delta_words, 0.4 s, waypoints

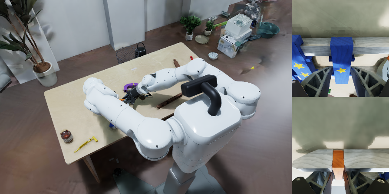R -148 1080 832, -71 70 1, -1 0 -100, 12. L -160 1065 739, 50 86 0, 0 0 100, 27. Camera 1099, 0 78 62, 100 0 0

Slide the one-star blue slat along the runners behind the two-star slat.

R right 0 tipaway 0 close 12 L left 1 near 12 tipaway 0 close 3
